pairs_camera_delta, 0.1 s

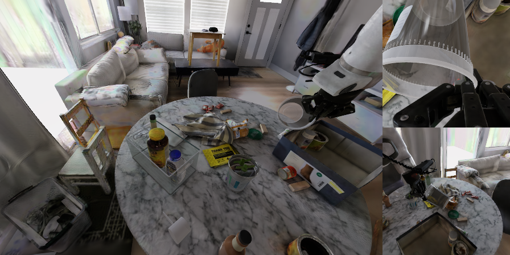R 407 -30 493, 15 53 84, 89 29 -34, 6. Camera 515, 5 -78 -62

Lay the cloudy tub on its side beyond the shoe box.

position x=-27 y=+12 z=+10 rotation rx=+7.5 ry=-1.9 rz=-10.0 grip=-6
